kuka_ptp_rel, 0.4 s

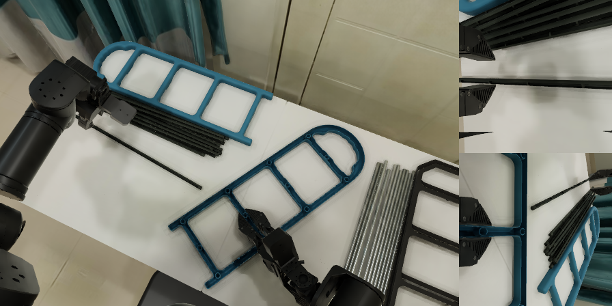R joints -34 -40 93 -99 -42 2 -14, 332 63 19, 42 72 -55, 86 -50 0, 16. L joints -13 46 -3 -75 -68 -9 -82, 406 577 51, 5 39 -92, -100 9 -2, 35. Camera 150 28 888, 35 16 -92, 42 -91 0

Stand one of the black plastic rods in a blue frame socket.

R: GRIP(0.6)
L: PTP_REL {A1 1.36, A2 -0.94, A3 2.81, A4 0.09, A5 -2.30, A6 -2.40, A7 -0.04}
L: GRIP(34.6)
